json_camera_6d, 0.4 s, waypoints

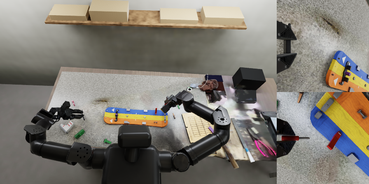R 239 93 1398, -14 18 97, -65 -76 4, 10. L -473 186 1401, 63 12 77, 44 75 -49, 29. Camera 1344, 0 -53 -85
{"right": {"position": [0.239, 0.093, 1.398], "rotation": [-0.748, 0.625, -0.224, -0.648, -0.760, 0.043], "gripper": 0.010}, "left": {"position": [-0.473, 0.186, 1.401], "rotation": [0.638, -0.647, -0.418, 0.444, 0.752, -0.487], "gripper": 0.029}}

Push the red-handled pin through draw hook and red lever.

{"right": {"position": [0.238, 0.125, 1.413], "rotation": [-0.942, 0.142, -0.304, -0.233, -0.929, 0.287], "gripper": 0.000}, "left": {"position": [-0.473, 0.186, 1.401], "rotation": [0.637, -0.647, -0.419, 0.444, 0.753, -0.486], "gripper": 0.000}}
